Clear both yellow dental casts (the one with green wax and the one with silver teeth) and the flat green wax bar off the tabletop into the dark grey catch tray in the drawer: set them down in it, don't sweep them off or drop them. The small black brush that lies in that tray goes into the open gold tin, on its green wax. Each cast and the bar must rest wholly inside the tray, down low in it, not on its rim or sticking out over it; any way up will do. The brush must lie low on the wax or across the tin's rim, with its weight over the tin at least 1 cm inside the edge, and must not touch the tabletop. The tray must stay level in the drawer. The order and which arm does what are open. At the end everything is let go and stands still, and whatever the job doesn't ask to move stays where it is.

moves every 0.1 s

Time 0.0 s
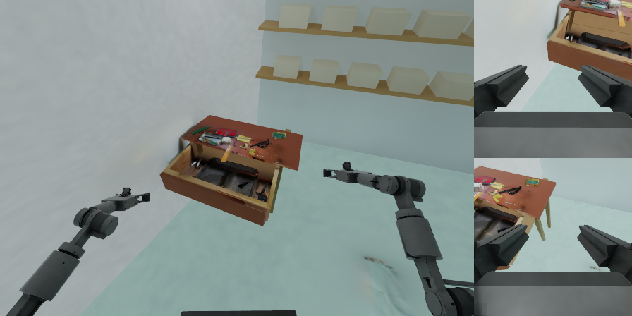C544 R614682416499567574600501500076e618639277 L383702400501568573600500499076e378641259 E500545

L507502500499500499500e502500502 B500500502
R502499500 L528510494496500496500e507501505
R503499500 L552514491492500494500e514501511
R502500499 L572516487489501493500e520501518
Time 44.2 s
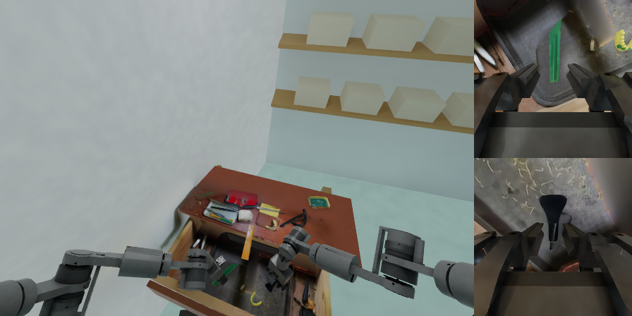C545 R543768318501600500441500580029e596639285 L479753323511598515566504425045e403633293 E500545

R500499500500500500495
R500499500500500500491
R500500500500500500491
R500500500500500500491
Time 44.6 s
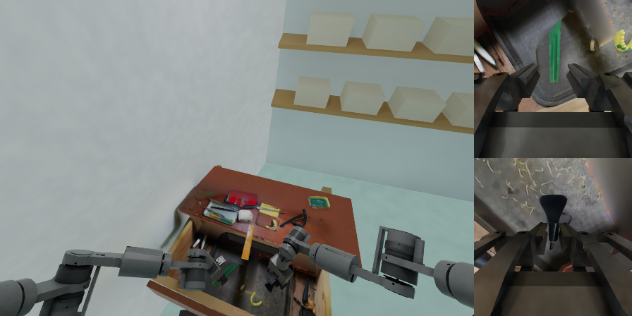C545 R543768318501600500441500580019e596639285 L479753323511598515566504425045e403633293 E500545

R500499500500500500492
R500499500500500500495
R500495500500500500495
R500489500500500500506
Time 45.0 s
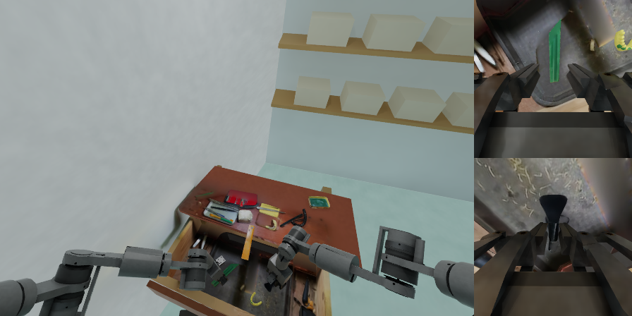C545 R541767318501600501440500580018e596639285 L479753323511598515566504425045e403633293 E500545

R500487500
R501488500
R501488500
R501487500
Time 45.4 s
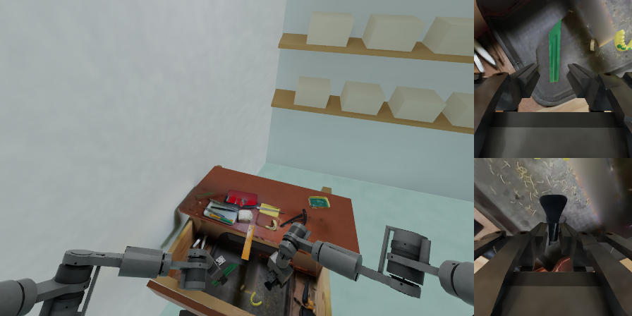C545 R541761318500600501440500580018e600640285 L479753323511598515566504425045e403633293 E500545

R501493500
hold
hold
hold
R500496502e501499502
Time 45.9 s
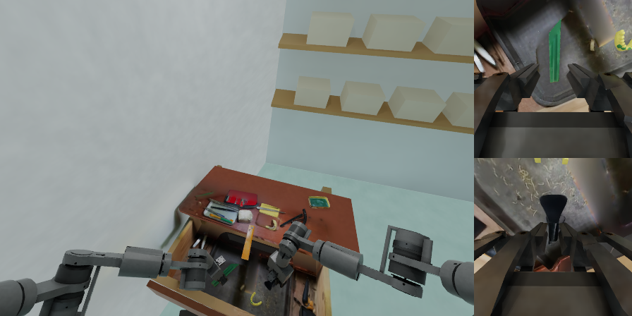C545 R541760318500600501440500580018e601640285 L479753323511598515566504425045e403633293 E500545

R499486507498501499500e499496508
R498473512496503498500e497493515
R496460517495503498500e496490522
R497451518494503497500e495487526
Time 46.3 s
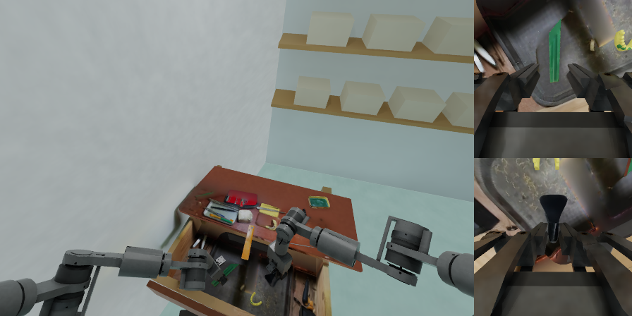C545 R541750322503600495443506582018e600637291 L479753323511598515566504425045e403633293 E500545

R498443518493503497500e494485528
R497436518493502497500e494483529
R499435514493502497500e494482528
R500437511494501498500e495483525
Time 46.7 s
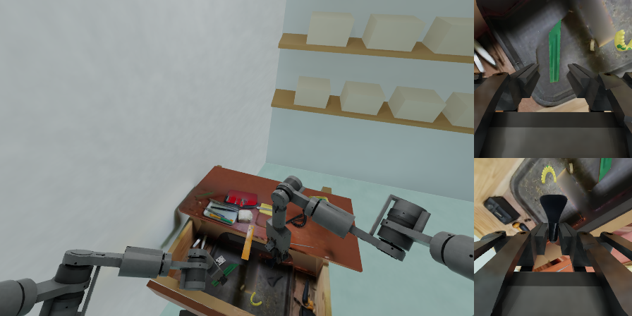C545 R540721329508598483447519582018e597630304 L479753323511598515566504425045e403633293 E500545

R503445508495500498500e497484521
R503458506496500498500e497487516
R503475503e498492509
R501489502e500497504
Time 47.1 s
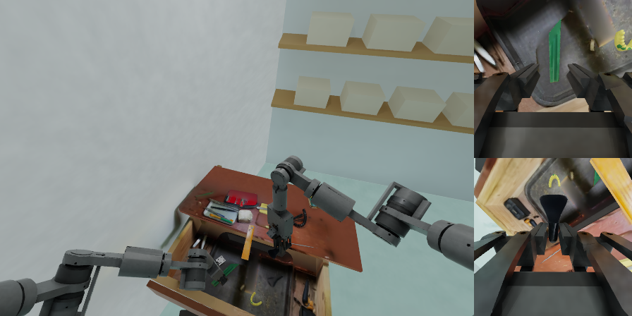C545 R541706331510597479447523581018e596626310 L479753323511598515566504425045e403633293 E500545

R500498500
hold
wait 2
R506502511501502500500e504498503
R524508538502508501500e516494509
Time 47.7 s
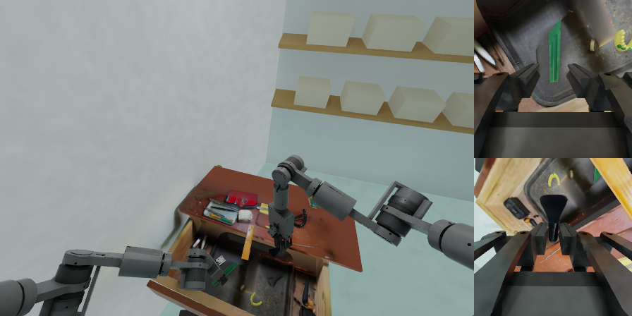C545 R543707335509597479449523583018e599625311 L479753323511598515566504425045e403633293 E500545

R550513570505515502500e530490516
R576514593508521502500e541485520
R599511600509523501500e547480521
R611505595511523500500e548477519
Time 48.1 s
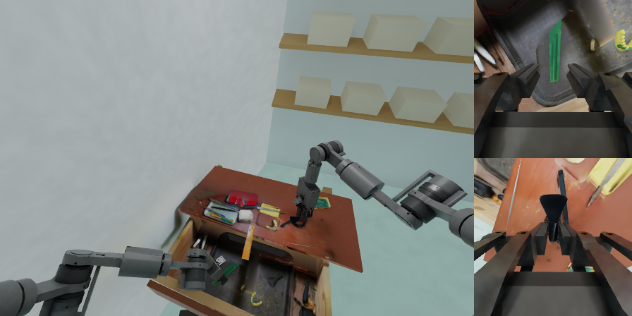C545 R578713373502599489476511596018e615619318 L479753323511598515566504425045e403633293 E500545

R611500579511522500500e545478514
R596495559509517500500e536481510
R561496532505510499500e521487506
R524497512502504499500e509494502
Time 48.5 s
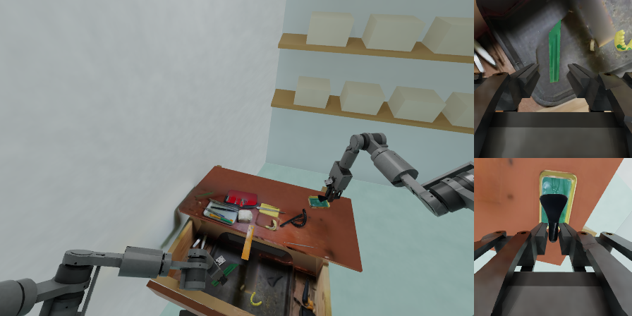C545 R612712394501600499497501600018e628612322 L479753323511598515566504425045e403633293 E500545

R503499502
hold
hold
hold
R496502501500501500500
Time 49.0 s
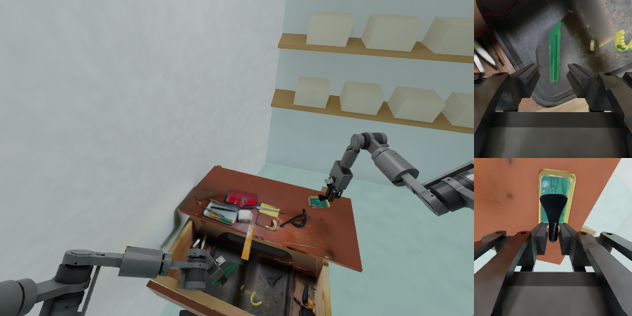C545 R612712395501600499498501600018e628612323 L479753323511598515566504425045e403633293 E500545

R493504501500503501500
R494503500
R495503500500501500500
R494504500500502500500
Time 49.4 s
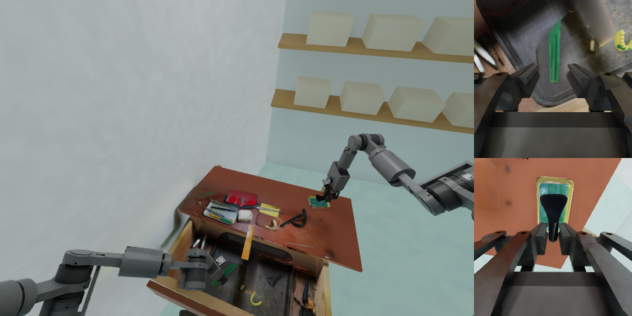C545 R609713395500600499501501600018e626612323 L479753323511598515566504425045e403633293 E500545

R494503500
R496503500500501500500
R495503501501502500500
R495503501
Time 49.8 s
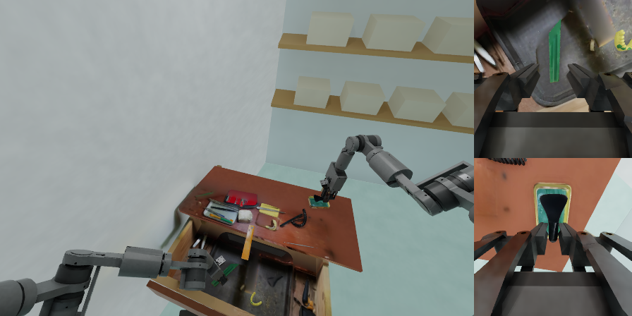C545 R607714395500600500503500600018e625612323 L479753323511598515566504425045e403633293 E500545

R497503500
R498503500
R498504500500501500500
R498504500
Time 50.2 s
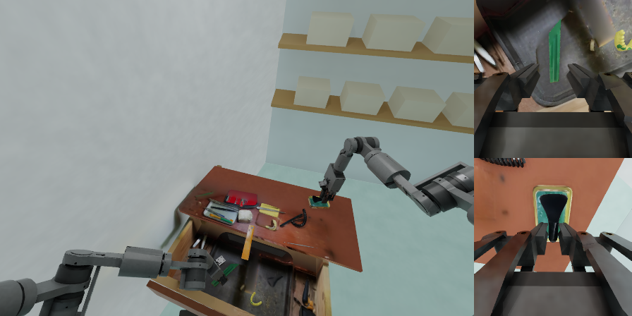C545 R606716395500600500504500600018e624613323 L479753323511598515566504425045e403633293 E500545

R498503500
R499503500
R499503500
R499504500
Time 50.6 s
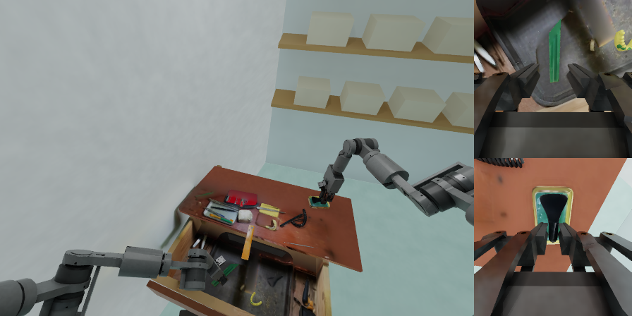C545 R606718395500600500505500600018e623613323 L479753323511598515566504425045e403633293 E500545

R500504500
R500504500
R499503500
hold
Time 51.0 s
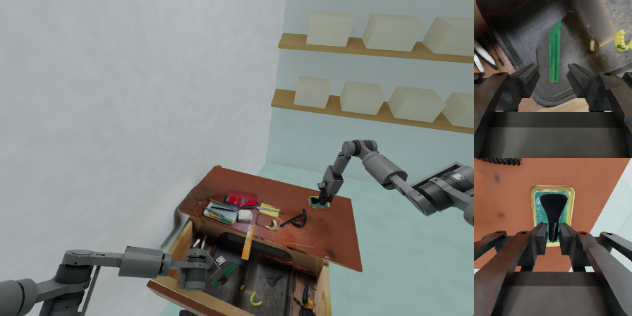C545 R605720395500600500505500600018e622613323 L479753323511598515566504425045e403633293 E500545

hold
hold
hold
R500500500500500500514
R500500500500500500509
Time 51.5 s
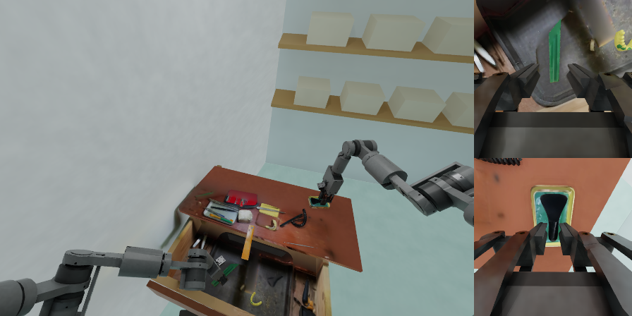C545 R605720395500600501505499600023e622613323 L479753323511598515566504425045e403633293 E500545

R500500500500500500506
hold
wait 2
R500495500
R500491500
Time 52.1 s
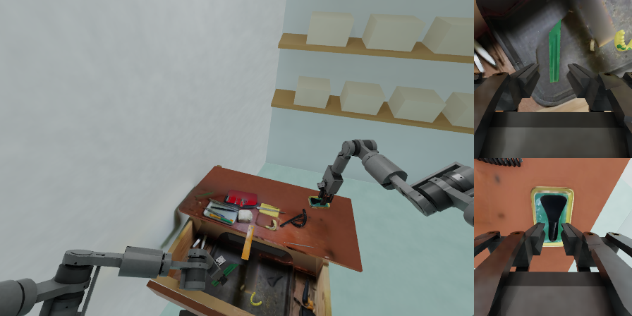C545 R605719395500600501504499600027e622613323 L479753323511598515566504425045e403633293 E500545

R500489501
R500489501
R500489500
R501489500
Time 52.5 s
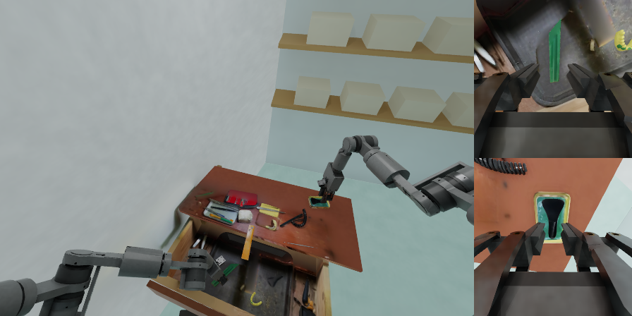C545 R605715395500600501504499600027e624613323 L479753323511598515566504425045e403633293 E500545

R501489500
R501489500
R501494500
hold
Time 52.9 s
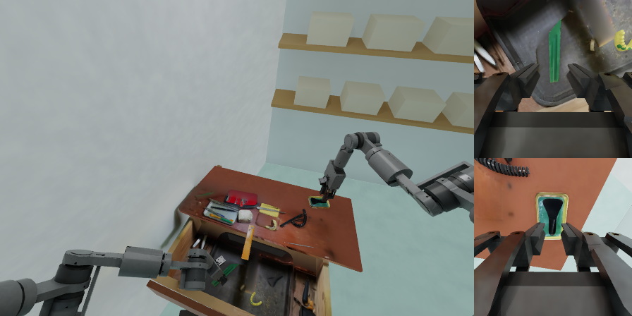C545 R605711395500600501504499600027e625612323 L479753323511598515566504425045e403633293 E500545

hold
hold
R497500500500501500500e497499501
R490501498500503500500e492501500
R481502497500505500500e487504499
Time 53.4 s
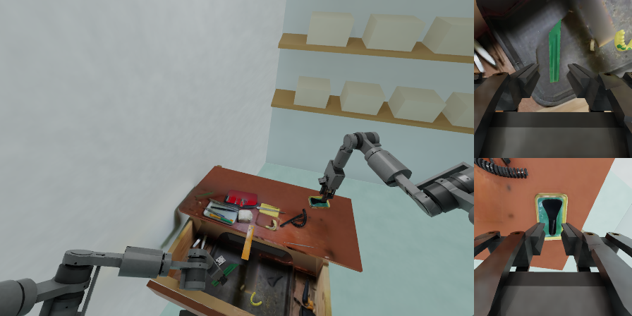C545 R603711395501600501508499600027e624613322 L479753323511598515566504425045e403633293 E500545

R473503495500507500500e482506498
R465504493500510500500e477508496
R460505491501512500500e473509493
R455504490501513500500e470511491
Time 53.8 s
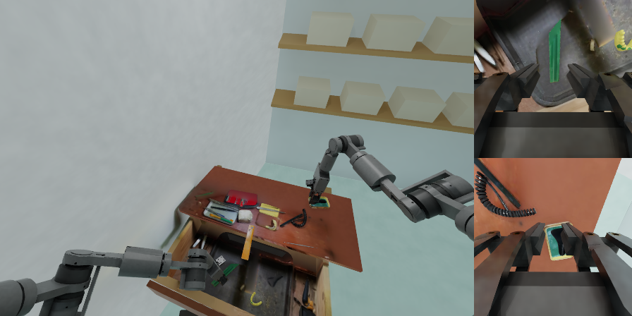C545 R588713392501600502525498597027e614617320 L479753323511598515566504425045e403633293 E500545

R453504487501516501500e467510490
R451502485501518501500e466511487
R452502483500519501500e463509486
R451502481500520501500e462508483
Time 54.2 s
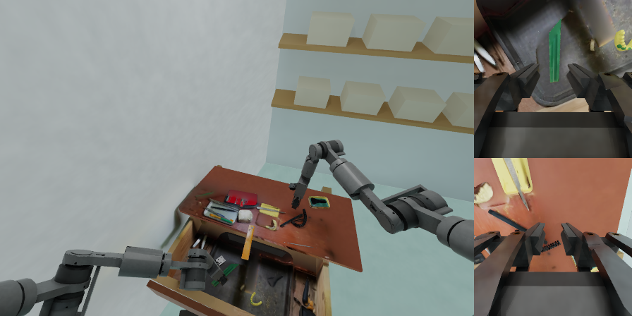C545 R568714386500600503552497585027e599621314 L479753323511598515566504425045e403633293 E500545

R456501479500520501500e465508481
R459500478500521501500e466507480
R463501477499522501500e467505479
R467501476499521501500e469504479
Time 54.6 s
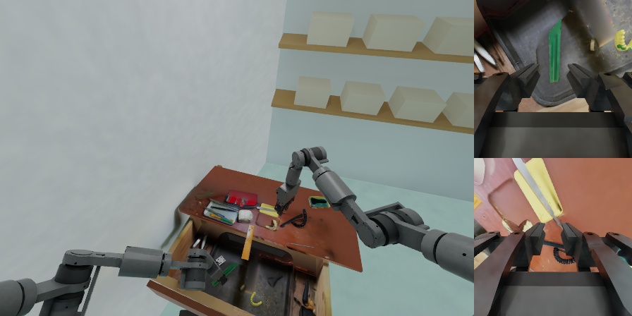C545 R551714377500600503577499563027e584624307 L479753323511598515566504425045e403633293 E500545

R472500477499520500500e472503480
R477500478498518500500e475501482
R481500480498515500500e479500484
R486501483499512500500e484501486
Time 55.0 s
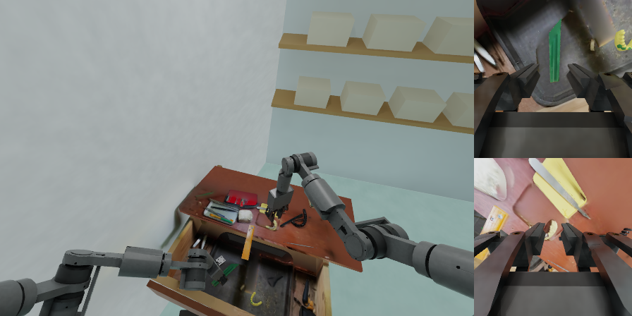C545 R542715369500600501591500541027e575624300 L479753323511598515566504425045e403633293 E500545

R490500487499509500500e488501489
R495500492499505500500e493499494
R498500497e498500498
hold
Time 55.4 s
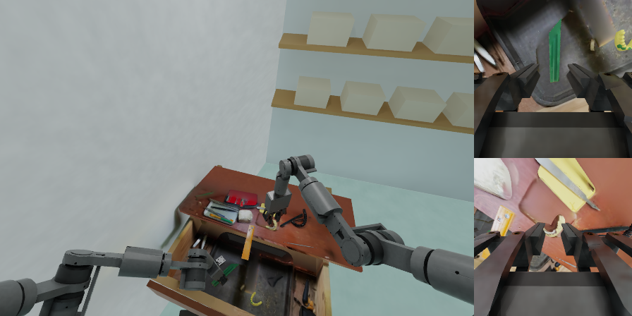C545 R540715366500600500594500535027e572624297 L479753323511598515566504425045e403633293 E500545

hold
hold
hold
R499504500500501500540
R498507501500502500540
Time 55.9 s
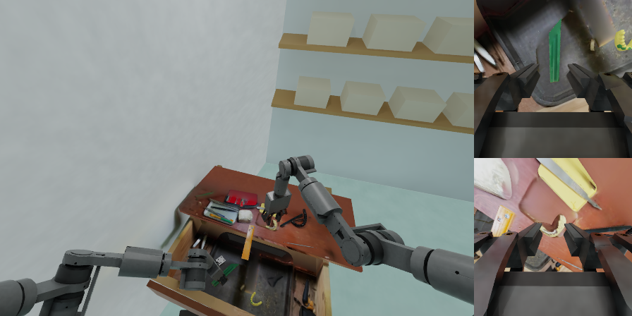C545 R540716365500600499594500534046e572624297 L479753323511598515566504425045e403633293 E500545

R498506501500501500537
R499505501500501500518
R499505500500501500506
R499505500e508502504
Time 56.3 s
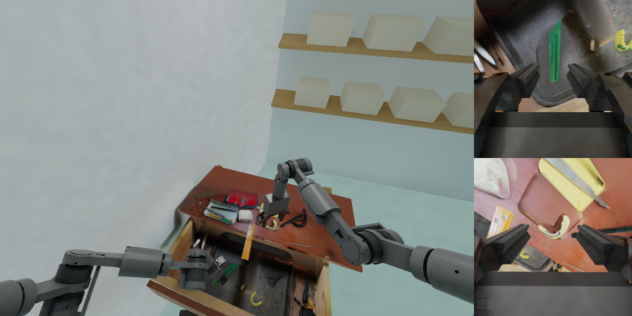C545 R539718365500600499594500533072e572624298 L479753323511598515566504425045e403633293 E500545

R499505500500501500500e509502505
R501504501
R500504501
R500504501
